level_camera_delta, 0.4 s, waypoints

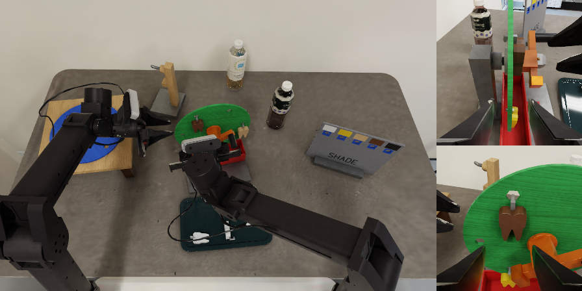R -38 641 381, -21 35 91, 97 -1 23, 43. L -125 649 422, 90 38 21, 23 -1 -97, 32. Camera 873, 1 87 50, 100 -1 0

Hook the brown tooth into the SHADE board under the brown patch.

R496497546501501501499 L500500500500500500498
